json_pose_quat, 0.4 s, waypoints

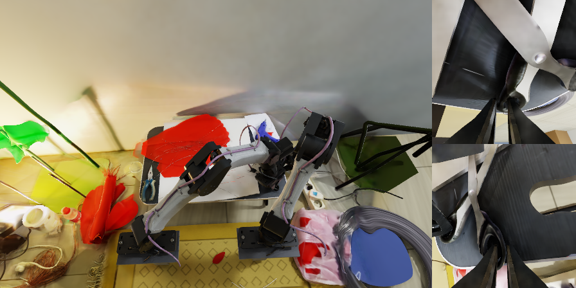R 275 -318 17, -23 52 -82, 89 -23 -39, 9. L 198 -266 18, -21 -27 -94, 59 -80 10, 11. Camera -180 -35 902, 56 -1 -83, -4 -100 -2
{"right": {"position": [0.275, -0.318, 0.017], "rotation": [0.291, -0.781, -0.548, -0.060], "gripper": 0.009}, "left": {"position": [0.198, -0.266, 0.018], "rotation": [0.098, 0.938, 0.299, -0.146], "gripper": 0.011}}

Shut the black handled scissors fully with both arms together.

{"right": {"position": [0.260, -0.325, 0.023], "rotation": [0.276, -0.845, -0.450, -0.085], "gripper": 0.000}, "left": {"position": [0.203, -0.276, 0.023], "rotation": [0.120, 0.923, 0.340, -0.132], "gripper": 0.004}}
